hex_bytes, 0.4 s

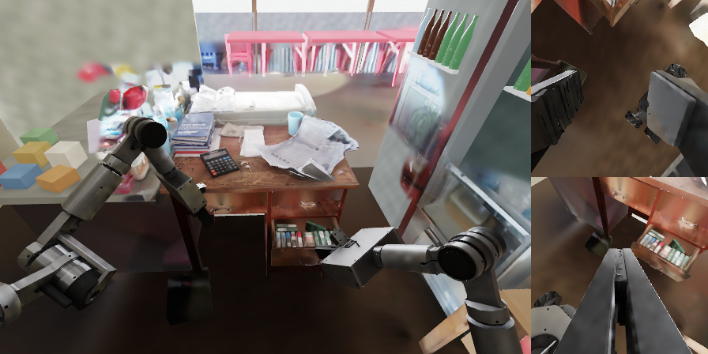R 138 514 369, -44 70 56, 78 0 62, 0. L -181 526 497, 29 96 5, 67 -17 -72, 59. Base. Head 0 38. Camera 658, 0 61 79, 100 0 0

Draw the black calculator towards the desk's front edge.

800800800800800800FE180080080080080080030D8FF8367FD800800
